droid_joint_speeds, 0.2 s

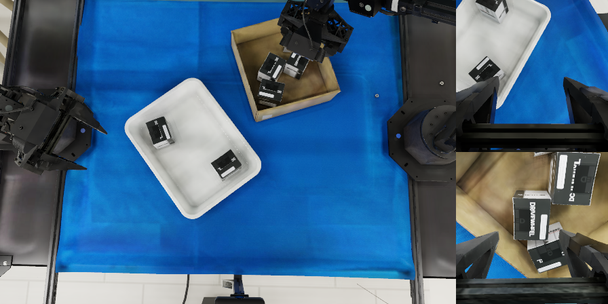R joints -36 10 15 9 68 -105, 195 -148 103, -12 5 -99, 42 91 0, 66. L joints -21 -64 56 -4 53 4, -81 283 225, -28 -64 -72, -91 40 0, 70. Camera -199 18 877, 18 1 -98, 3 -100 -1

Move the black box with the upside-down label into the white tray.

[0.01, 0.08, 0.07, 0.01, -0.14, 0.00, 0.07, 0.00, 0.00, 0.00, 0.00, 0.00, 0.00, 0.00]
